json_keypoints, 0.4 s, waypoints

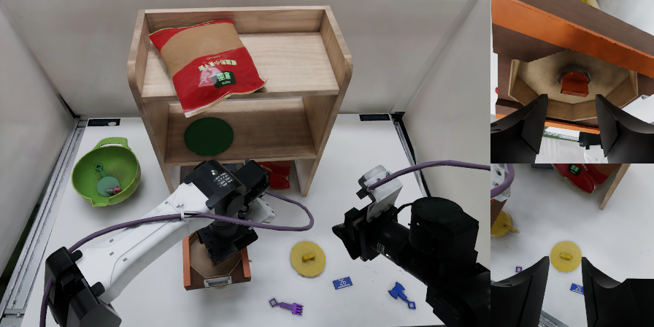R 236 -192 281, 74 45 -51, 52 -85 0, 35. L 227 71 166, 1 -1 -100, -85 -53 -1, 53. Camera 0 11 831, 56 -2 -83, -1 -100 2
{"right": {"points": [148.1, -245.7, 341.9, 221.8, -168.1, 281.1, 250.9, -215.3, 281.4]}, "left": {"points": [225.7, 72.1, 285.9, 196.2, 51.7, 165.7, 258.5, 90.0, 166.2]}}

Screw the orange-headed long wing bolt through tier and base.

{"right": {"points": [148.0, -245.7, 341.7, 221.6, -167.9, 280.9, 250.8, -215.4, 281.0]}, "left": {"points": [226.1, 65.2, 281.1, 228.9, 27.2, 161.3, 224.3, 101.5, 160.8]}}
